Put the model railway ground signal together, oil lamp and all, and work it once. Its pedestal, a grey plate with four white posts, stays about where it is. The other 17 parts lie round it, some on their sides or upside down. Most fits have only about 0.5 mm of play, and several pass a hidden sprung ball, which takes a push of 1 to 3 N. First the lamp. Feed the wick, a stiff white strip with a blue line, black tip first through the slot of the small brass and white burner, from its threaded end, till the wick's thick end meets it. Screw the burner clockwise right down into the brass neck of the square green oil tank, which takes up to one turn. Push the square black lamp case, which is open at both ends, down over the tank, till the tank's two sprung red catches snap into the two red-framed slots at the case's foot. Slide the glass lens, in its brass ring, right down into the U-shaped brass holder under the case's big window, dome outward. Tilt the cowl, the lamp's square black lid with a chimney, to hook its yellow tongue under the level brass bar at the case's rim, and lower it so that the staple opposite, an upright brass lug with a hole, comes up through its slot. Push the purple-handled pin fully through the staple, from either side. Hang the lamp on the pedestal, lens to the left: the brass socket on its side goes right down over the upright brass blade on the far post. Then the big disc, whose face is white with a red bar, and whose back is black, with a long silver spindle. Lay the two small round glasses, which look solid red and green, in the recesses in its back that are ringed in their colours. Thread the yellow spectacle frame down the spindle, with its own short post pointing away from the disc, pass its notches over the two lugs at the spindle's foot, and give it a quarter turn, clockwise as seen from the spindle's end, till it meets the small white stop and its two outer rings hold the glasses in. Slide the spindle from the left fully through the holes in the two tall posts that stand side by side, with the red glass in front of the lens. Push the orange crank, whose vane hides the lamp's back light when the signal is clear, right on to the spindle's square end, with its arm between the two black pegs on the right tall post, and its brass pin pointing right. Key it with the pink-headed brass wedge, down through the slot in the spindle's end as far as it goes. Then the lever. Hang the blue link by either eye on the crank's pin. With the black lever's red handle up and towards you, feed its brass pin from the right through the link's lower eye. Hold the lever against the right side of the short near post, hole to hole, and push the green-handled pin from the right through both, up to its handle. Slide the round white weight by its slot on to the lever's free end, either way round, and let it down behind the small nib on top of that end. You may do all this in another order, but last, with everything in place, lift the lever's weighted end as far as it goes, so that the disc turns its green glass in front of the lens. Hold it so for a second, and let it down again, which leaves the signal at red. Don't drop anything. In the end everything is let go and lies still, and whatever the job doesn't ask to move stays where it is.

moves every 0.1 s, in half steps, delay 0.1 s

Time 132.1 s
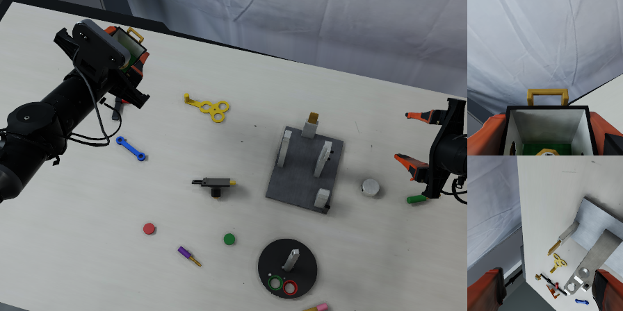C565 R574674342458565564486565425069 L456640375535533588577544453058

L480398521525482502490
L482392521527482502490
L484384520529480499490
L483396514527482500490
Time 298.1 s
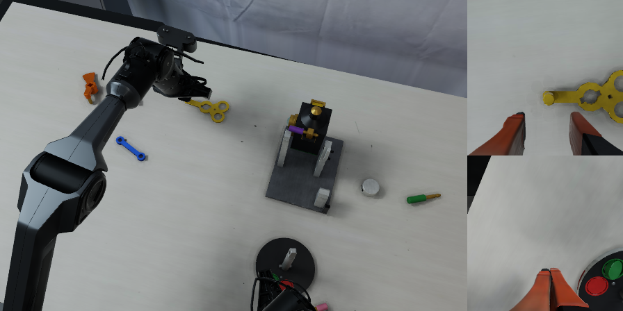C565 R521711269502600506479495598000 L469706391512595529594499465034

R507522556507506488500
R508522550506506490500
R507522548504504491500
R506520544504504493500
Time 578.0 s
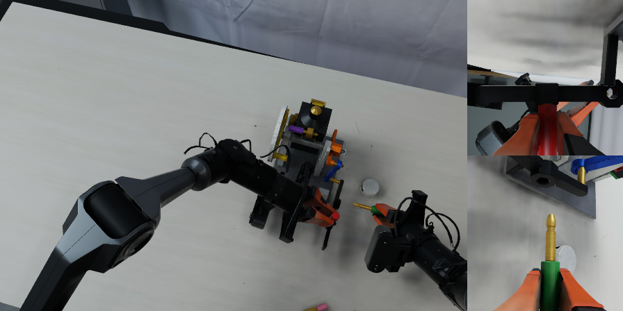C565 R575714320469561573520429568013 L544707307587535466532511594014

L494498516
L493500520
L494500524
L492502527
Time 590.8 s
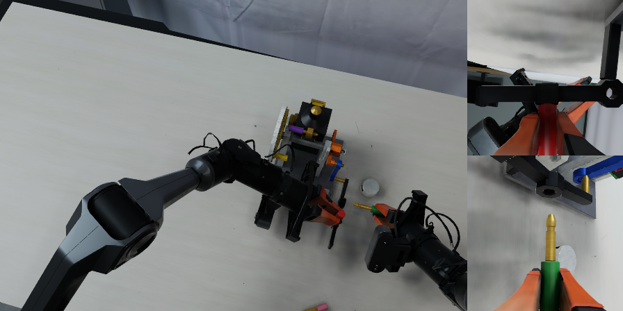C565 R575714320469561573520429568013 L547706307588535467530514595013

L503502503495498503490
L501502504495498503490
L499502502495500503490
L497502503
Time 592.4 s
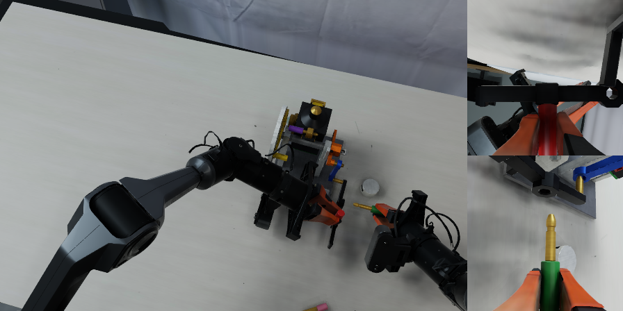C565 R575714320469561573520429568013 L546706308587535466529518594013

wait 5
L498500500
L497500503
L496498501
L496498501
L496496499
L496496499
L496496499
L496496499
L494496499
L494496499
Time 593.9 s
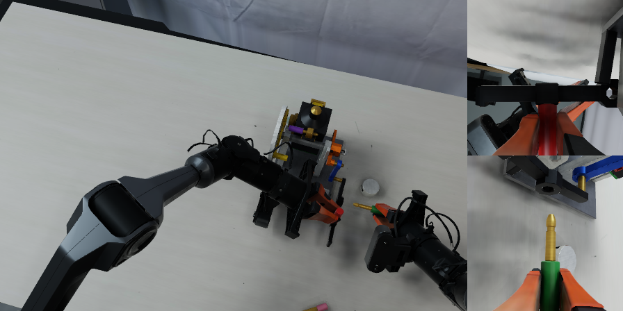C565 R575714320469561573520429568013 L546706308587535466529518594013

L496496499
L496496499
L496496501500500500490
L499496504
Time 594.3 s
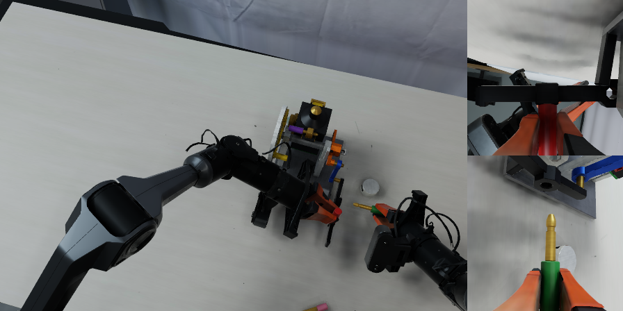C565 R575714320469561573520429568013 L545706308587535466529519594013

L499494506498500500490
L501494506
L504494507
L504496507
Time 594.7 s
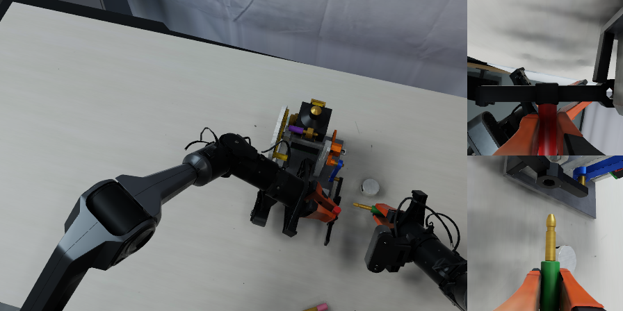C565 R575714320469561573520429568013 L545705309587535466529520594013

L504498507498500500490
L502500508
L502502508
L502504508
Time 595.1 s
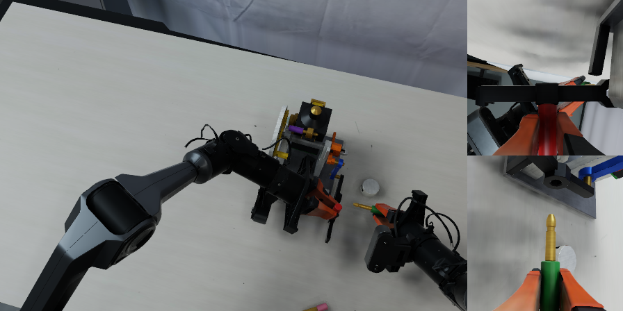C565 R575714320469561573520429568013 L545704310587535466529520594013

L501504506
L503504503
L502504501
L502504501
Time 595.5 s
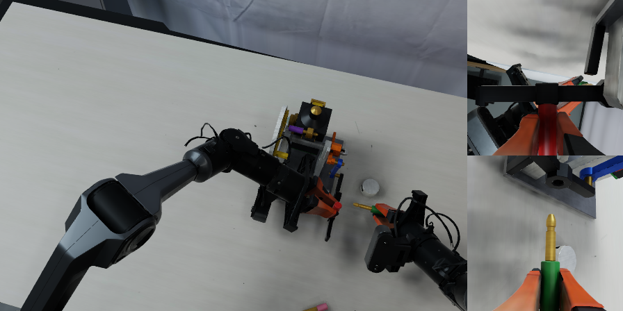C565 R575714320469561573520429568013 L545704311587535466529520594013

hold
hold
hold
hold
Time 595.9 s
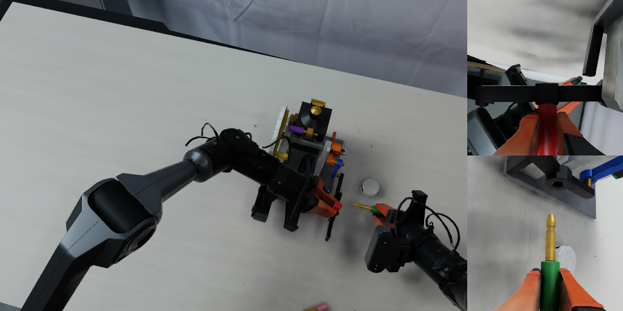C565 R575714320469561573520429568013 L545705311587535466529521594013

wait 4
L496498501
L492498502
L490498502
L490498502
L488498501
L489498498
L489496498
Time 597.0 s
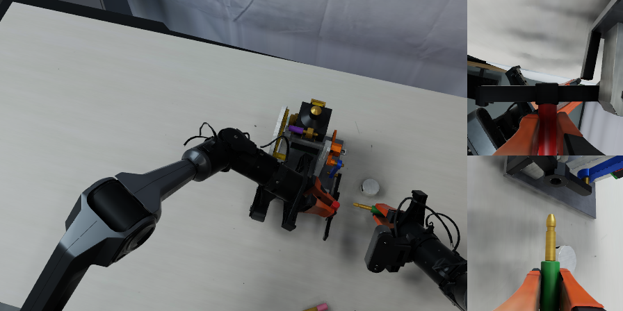C565 R575714320469561573520429568013 L544706311587536465528521593013

L490492500
L490492502
L490492502
L490492502
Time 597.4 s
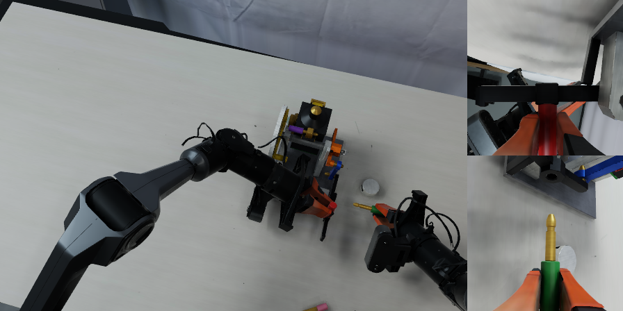C565 R575714320469561573520429568013 L543706311587535465529521593013

L490492502
L492492502
L494492501
L496490501
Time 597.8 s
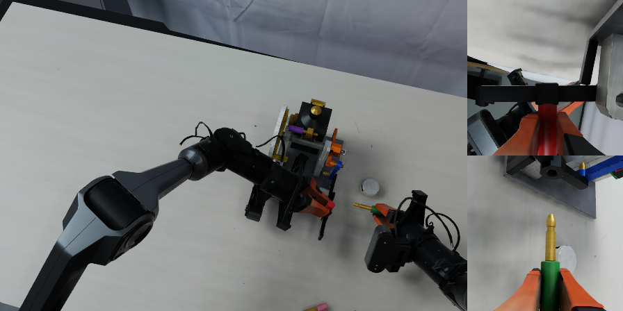C565 R575714320469561573520429568013 L542706311587535465529521593013

L496492499
L496492501
L500500500
L500500500
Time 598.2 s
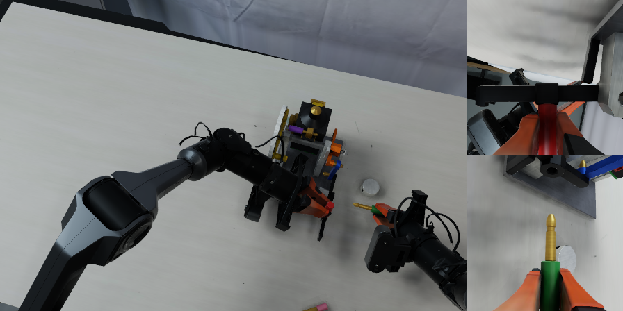C565 R575714320469561573520429568013 L542706311587535465529521593013

hold
hold
hold
hold
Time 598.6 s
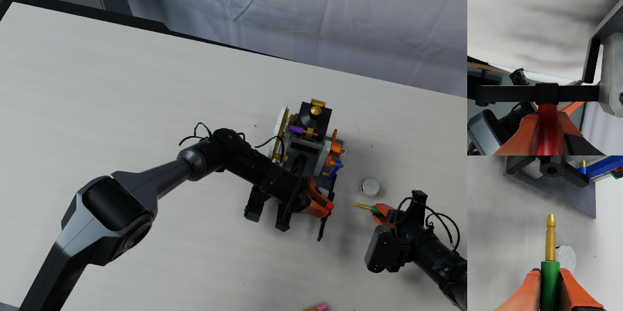C565 R575714320469561573520429568013 L542706311587535465529521593013

L500498502
L500496502498500499490
L500496502
L499494502496498499490
L499494502
L500494502
L499494502
L499494502
L498496500
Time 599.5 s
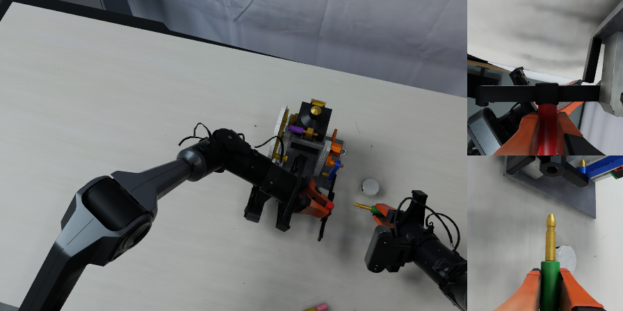C565 R575714320469561573520429568013 L542705311587535465528522593013

hold
hold
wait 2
R487498505502502500507
R475496508
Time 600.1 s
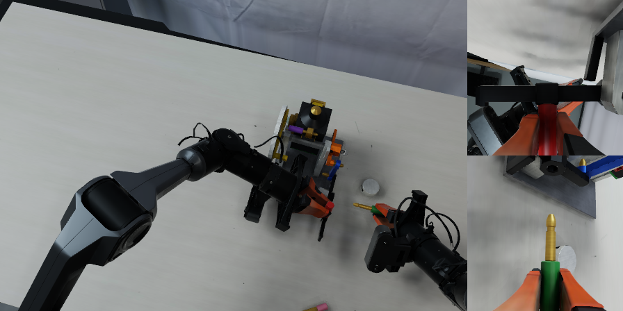C565 R575714320470561573521429567013 L542705311587534465528522593013

R475498508504502499500
R475498508
R479496507
R479496507503502497500
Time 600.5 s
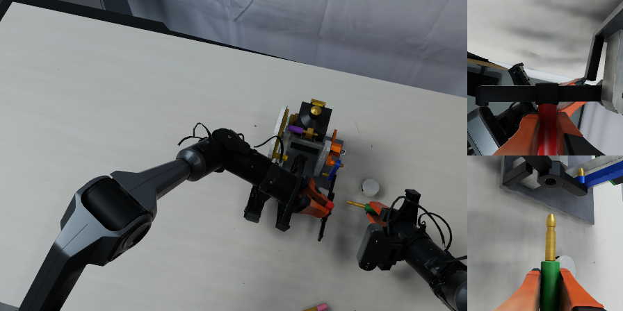C565 R570714322470559575522428566014 L542705311587534465528522593013

R481496505
R486496503
R489494505
R489494505
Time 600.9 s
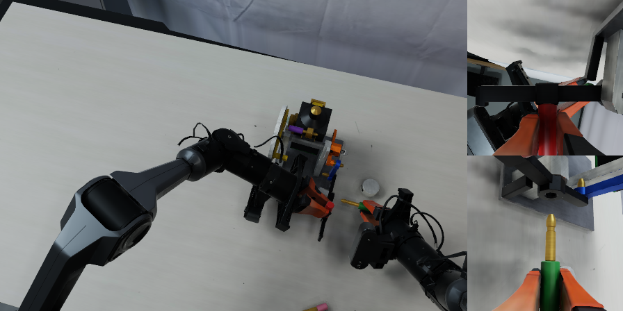C565 R569715322471559575522428565014 L542705311587534465528522593013

R487494505
R487494505
R490494502
R494494501
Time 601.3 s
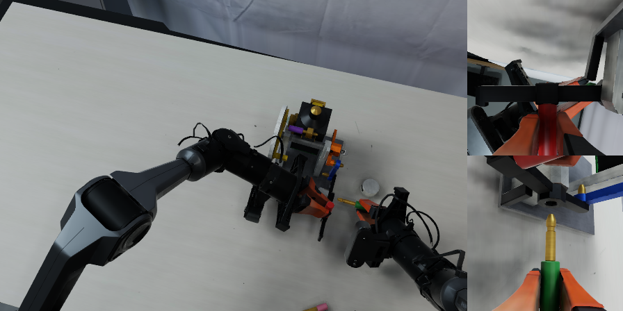C565 R567715323471559575522428565014 L542705311587534465528522593013

R498494500
R498492500
R498494500
R498494500
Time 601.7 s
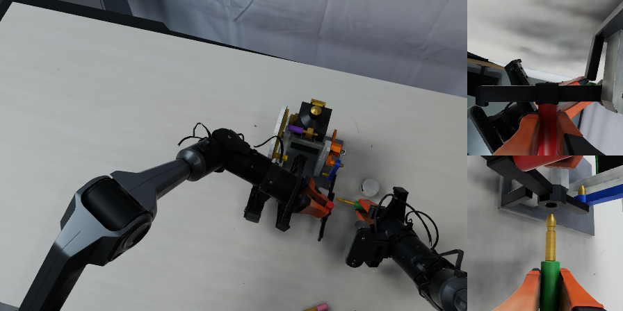C565 R567715323471559575522428565014 L542705311587534465528522593013

R498494500
R498496500
hold
hold
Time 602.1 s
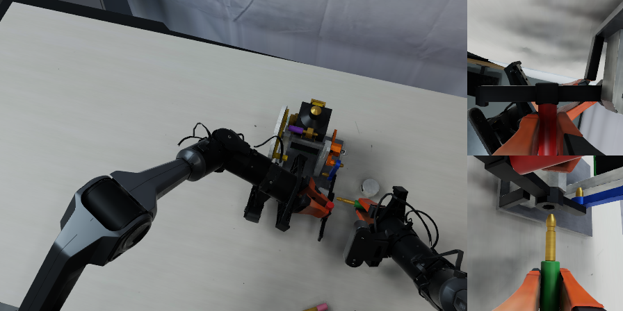C565 R566714323471559575521427565014 L542705311587534465528522593013

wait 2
R494500501502500501500
R488500503
R483500504502498501500
R483498506
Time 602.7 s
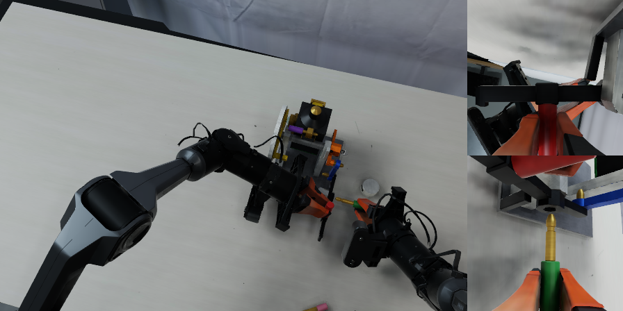C565 R565714323472559576521427565014 L542705311587534465528522593013

R483498506502496501500
R483496506
R481496507505496503500
R479494507505496503500
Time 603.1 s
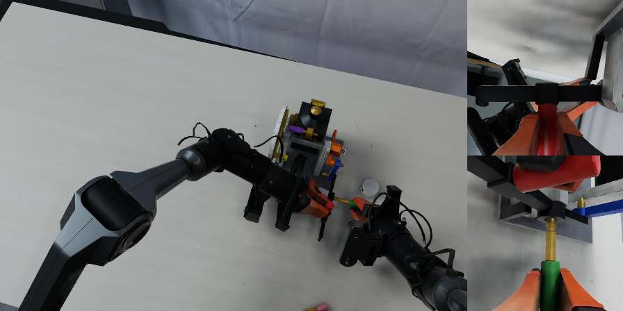C565 R564714324471559576521427565014 L542705311587534465529522593013

R479494507505496503500
R479494507503496503500
R481496507503496503500
R483496506
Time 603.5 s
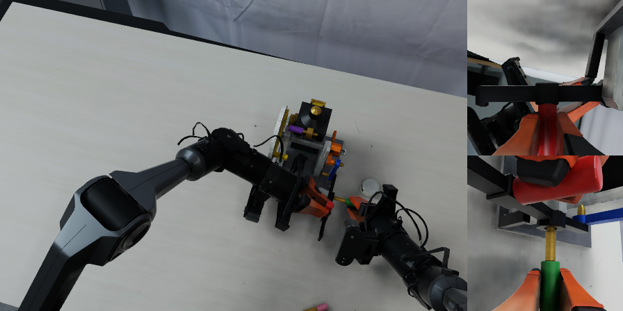C565 R562714324471558576520426564014 L542704311587534465529522593013

R483496506
R477496508
R471496509503496503500
R470494511505496503500
